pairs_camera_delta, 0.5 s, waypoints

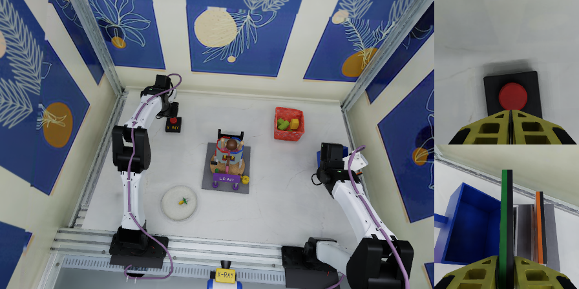R 460 90 887, 65 -2 76, 43 84 -34, 10. L -211 -140 1086, 3 12 99, 99 12 -5, 0. Camera 946, 2 -52 -85

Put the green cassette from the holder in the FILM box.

R: position x=+13 y=+0 z=-2 rotation rx=+4.4 ry=+4.5 rz=+1.8 grip=-10 | L: position x=+0 y=+0 z=+0 rotation rx=+0.1 ry=+0.0 rz=+0.0
